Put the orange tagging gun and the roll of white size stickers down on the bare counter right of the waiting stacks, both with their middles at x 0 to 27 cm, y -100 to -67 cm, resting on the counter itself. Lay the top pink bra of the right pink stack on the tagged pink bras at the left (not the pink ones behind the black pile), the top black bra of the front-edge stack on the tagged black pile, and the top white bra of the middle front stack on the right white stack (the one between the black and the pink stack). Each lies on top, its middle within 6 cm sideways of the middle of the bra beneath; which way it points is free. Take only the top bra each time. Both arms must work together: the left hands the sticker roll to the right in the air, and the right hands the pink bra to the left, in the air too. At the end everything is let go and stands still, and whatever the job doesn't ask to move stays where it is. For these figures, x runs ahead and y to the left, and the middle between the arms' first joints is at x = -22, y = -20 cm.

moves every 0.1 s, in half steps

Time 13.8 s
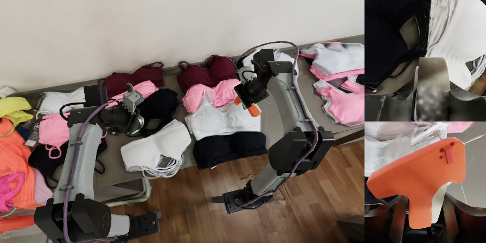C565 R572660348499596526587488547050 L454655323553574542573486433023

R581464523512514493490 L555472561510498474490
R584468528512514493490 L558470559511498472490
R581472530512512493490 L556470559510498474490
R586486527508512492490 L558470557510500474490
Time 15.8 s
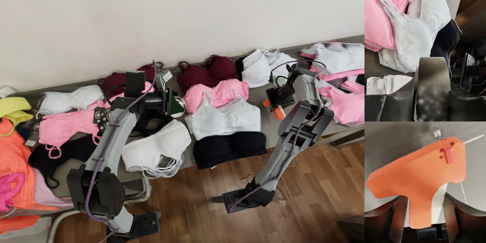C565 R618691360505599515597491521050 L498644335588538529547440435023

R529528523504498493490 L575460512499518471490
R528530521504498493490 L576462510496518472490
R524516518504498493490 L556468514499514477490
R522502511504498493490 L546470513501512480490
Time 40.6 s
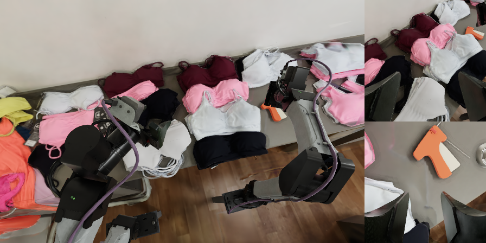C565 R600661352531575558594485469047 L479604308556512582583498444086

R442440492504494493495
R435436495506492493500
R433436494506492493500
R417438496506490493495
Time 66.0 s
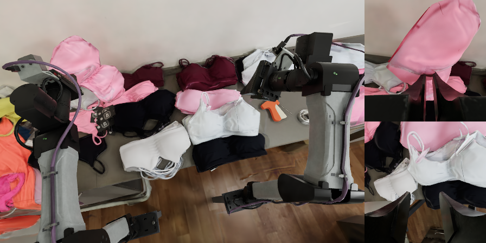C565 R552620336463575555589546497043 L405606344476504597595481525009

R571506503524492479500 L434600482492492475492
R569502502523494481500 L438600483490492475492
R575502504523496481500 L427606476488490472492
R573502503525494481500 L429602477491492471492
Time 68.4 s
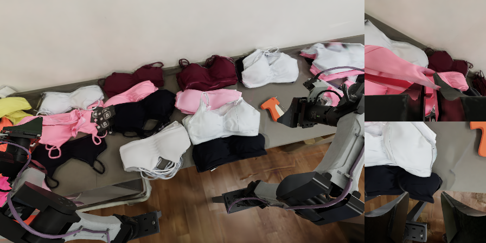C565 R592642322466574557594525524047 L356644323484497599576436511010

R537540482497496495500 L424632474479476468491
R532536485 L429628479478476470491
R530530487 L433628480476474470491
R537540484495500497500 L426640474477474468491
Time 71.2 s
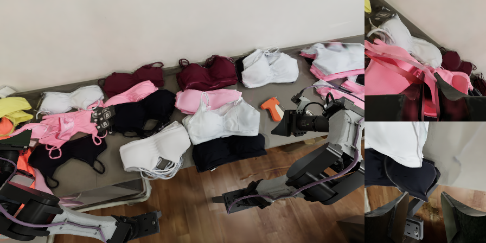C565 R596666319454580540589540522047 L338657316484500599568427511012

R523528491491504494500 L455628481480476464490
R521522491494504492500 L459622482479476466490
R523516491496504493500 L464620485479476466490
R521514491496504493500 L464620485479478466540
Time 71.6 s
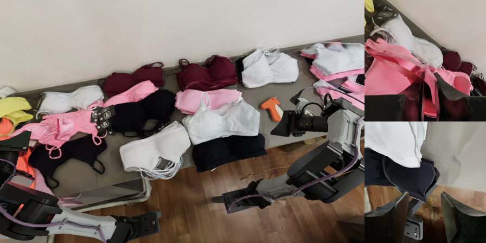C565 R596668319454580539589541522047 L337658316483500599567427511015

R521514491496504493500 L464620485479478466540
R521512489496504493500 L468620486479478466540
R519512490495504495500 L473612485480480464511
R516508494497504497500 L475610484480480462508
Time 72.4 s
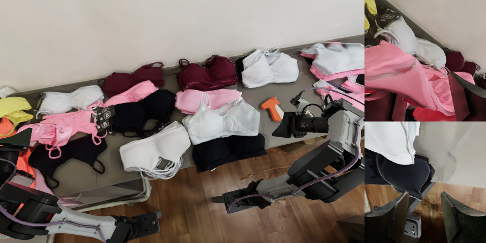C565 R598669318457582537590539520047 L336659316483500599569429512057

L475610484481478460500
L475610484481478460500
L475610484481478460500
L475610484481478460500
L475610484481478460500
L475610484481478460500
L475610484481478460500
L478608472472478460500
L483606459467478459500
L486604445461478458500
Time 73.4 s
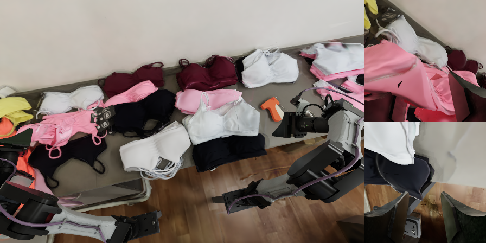C565 R599669318457582537590539520047 L336660316483502599570430513057

L489598436455476456500
L493592428455476456500
L493582424454476460500
L497570425455476465500
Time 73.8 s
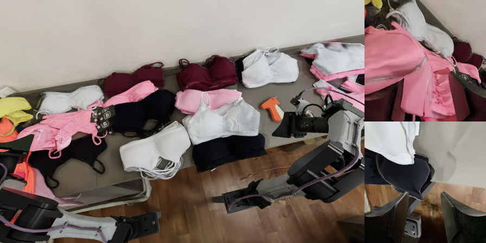C565 R599669318457582537590539520047 L337664310483515597565427522057

L499550428458478471500
L504522433460482478500
L511492437465488483500
L523466440468492486500
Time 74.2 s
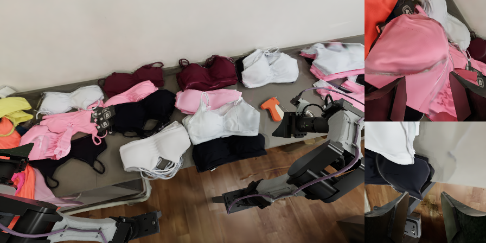C565 R599669318457582537590539520047 L335670302477532592558428539059

L529458437471494485500
L536460437471494483500
L540466436472496479500
L541482448478496478500
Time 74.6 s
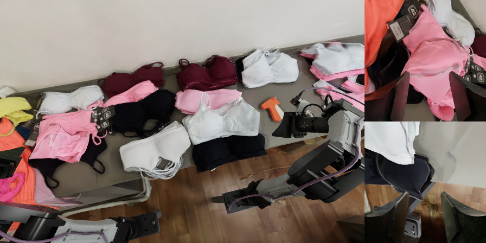C565 R599669318457582537590539520047 L334662294475541588559435547059

L541494465483496477500
L541502477489496479500
L535500484491496479500
L532496485492496482500
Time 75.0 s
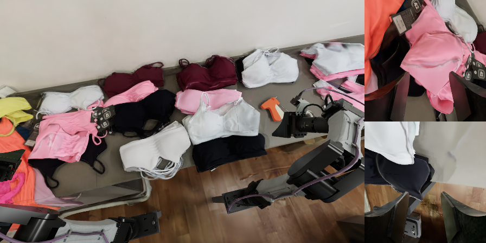C565 R599669318457582537590539520047 L336662292476545586557435550059

L532494485494496484500
L528492488495498486500
L523496489497498487500
L518508492497498487500
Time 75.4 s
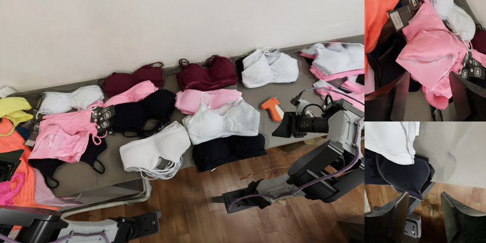C565 R598669318456582537590539520047 L338660291476546586556435551059

L514516493497498487500
L509514496498500491500
L505510497499500494500
L502506499
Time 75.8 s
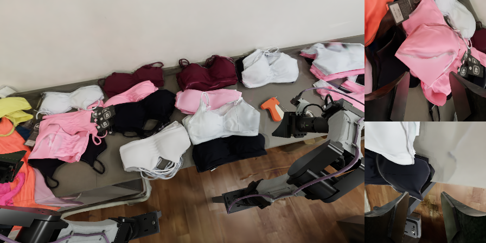C565 R598669318456582537590539520047 L339661290477548585552433552059

L500504500
L500504502
L500504502
L500504502
L500504502
L500504502
L500504502
L500504502
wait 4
R493470502 L507502481507500496514
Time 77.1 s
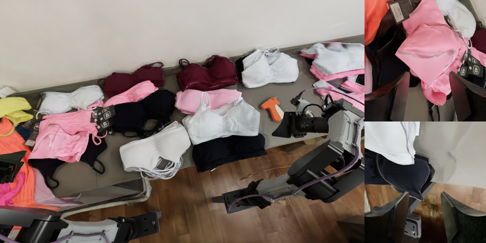C565 R598669318456582537590539520047 L339661290478548585552433552061

R485442503 L514502460514500493514
R480418506 L521506445519498490519
R478406505 L526500444522500493511
R458406504501500496500 L527490465523502499511
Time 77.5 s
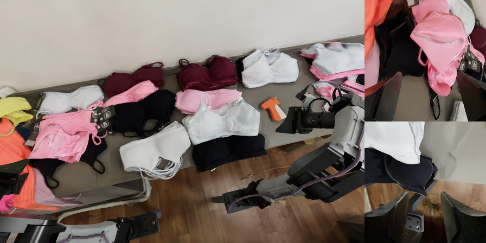C565 R599661319457582538590538519047 L341667281479546586544426550082

R441406504501500496500 L525482483523504506500
R444420501 L519476496521504507500
R440428502504502491493 L517486498519504507500
R436438503507504487493 L515496497519502507500
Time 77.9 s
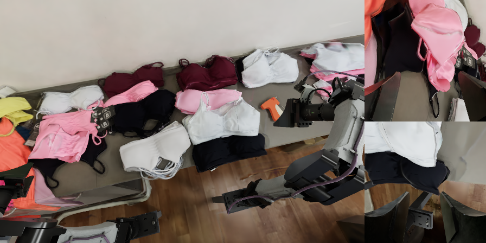C565 R590650321457582538590538521043 L345670278480538590543420543086

R428448507508504483491 L517508496519500505500
R432456510511506480495 L517516496520500503500
R443470515511508478492 L509500498515502506500
R452480519511510478494 L500486500511502507500
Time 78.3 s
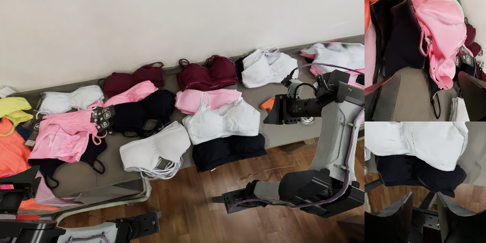C565 R578644321460583539591534523035 L348675277480532593541417538086

R459484523513512479492 L497482503507502506500
R463482526516512477495 L501488502505502503500
R464480528516512477493 L502492500
R464476530518512478500 L504494501
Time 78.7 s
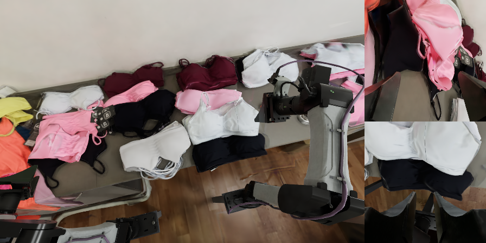C565 R567643323466585540594527523024 L347673278480529593543417535086

R466476531520512478494 L504496501
R466476531522512478500 L504498501
R468476531522512478494
R467474533524514479495
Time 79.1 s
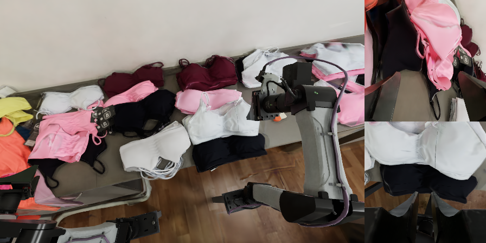C565 R559642324472586542595520524017 L347673278480528594543417534086

R467474535523514481494
R466472537525514481500
R464470539527514482495
R463468543529514482500
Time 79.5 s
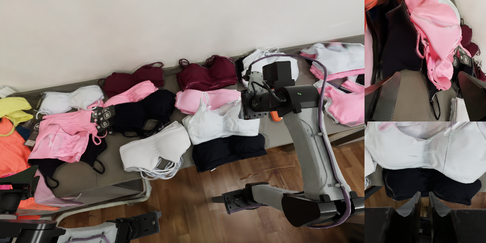C565 R551642325478587543596513524011 L347673278480528594543417534086

R460468548529514482500
R458466554531514483500
R453466559531514483500
R448466564532516485500
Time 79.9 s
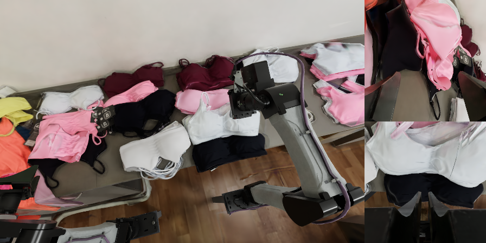C565 R542642328485587546597504525010 L347673278480528594543417534086

R443466565534516486495
R439466568536516486495
R432468570538516487500
R425468573538516487500
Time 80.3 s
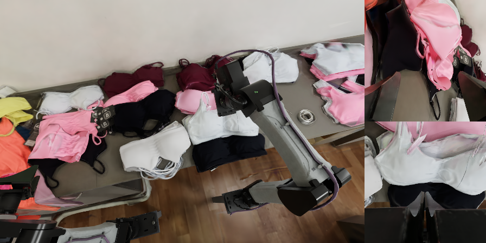C565 R532643332492586551597494524001 L347673278480528594543417534086

R448466564535516492500
R445468565537516492496
R441470566537516492500
R444468561534512494500
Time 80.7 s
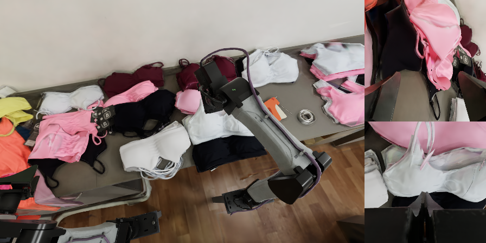C565 R523645337499583556597487522000 L347673278480528594543417534086

R438472561534512494500
R439474564536514494500
R426472567539512493500
R421478565537512492500
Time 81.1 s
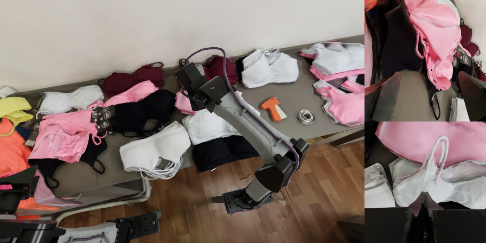C565 R513647343504580560596479520000 L347673278480528594543417534086

R425478564535512492500
R430474561536512494500
R437478557534512494500
R440484553532512493500
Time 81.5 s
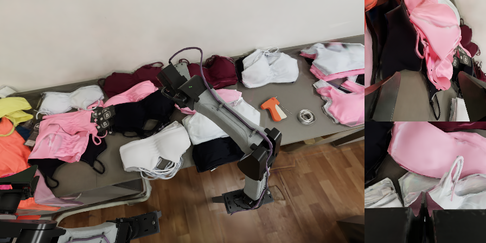C565 R502650349509575566595473518000 L347673278480528594543417534086

R443500556528510494500
R454512555524510493500
R466508547522510495500
R471504544521508499500
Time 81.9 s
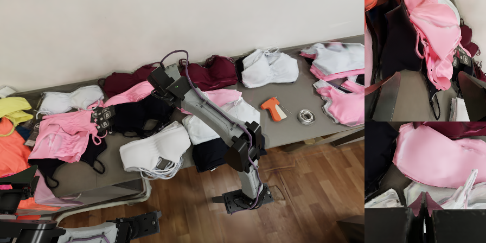C565 R497657354514574566593468517000 L347673278480528594543417534086

R476496541520508501500
R479494538520506503500
R479494538520506503500
R483492537520506503500
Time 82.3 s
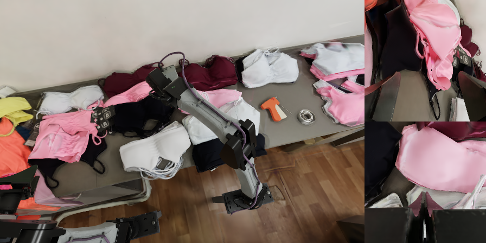C565 R495660356514574566593467517000 L347673278480528594543417534086

R485492537518506500500
R485492536518506500500
R485490536518506500500
R486490534518506502500
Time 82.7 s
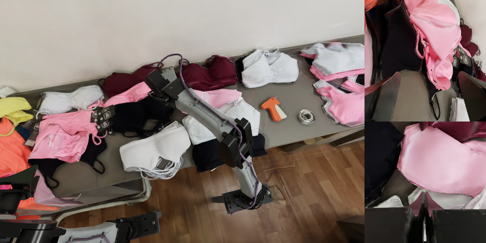C565 R494663356515575565593466517000 L347673278480528594543417534086

R488484534520506503500
R488480532520506503500
R487478530520504503500
R489476528520504503500
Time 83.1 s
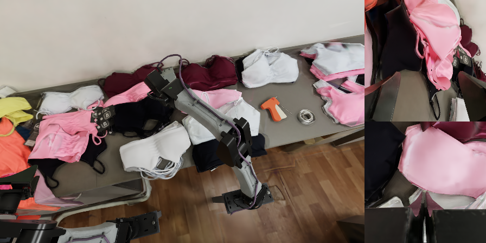C565 R494664357515575565593466517000 L347673278480528594543417534086

R489476528520504503500
R489478528520504503500
R492480525516504500500
R498484518513504499500
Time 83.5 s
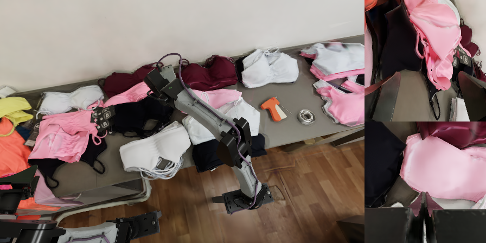C565 R493663360515571569593467514000 L347673278480528594543417534086

R499488512509504498500
R503494505
hold
hold
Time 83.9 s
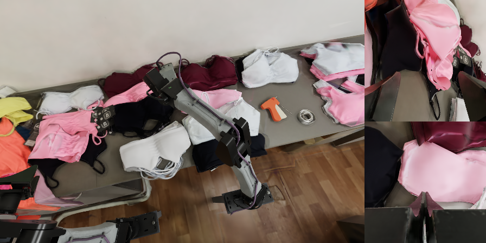C565 R493661361517568571593466511000 L347673278480528594543417534086

hold
hold
R519480507497500505500 L497500512502500490490
R537460517493500511500 L492498523507502479490
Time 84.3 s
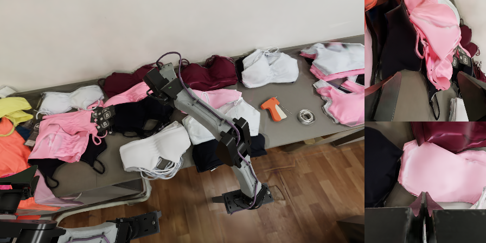C565 R493661361517568571593466511000 L348673278480528594543416534084

R550442522492498517500 L488498532511504472493
R571436523489498520500 L483500543515506464489
R579436513487496520500 L485508554517510457490
R564436497487492520500 L492514550516510459493
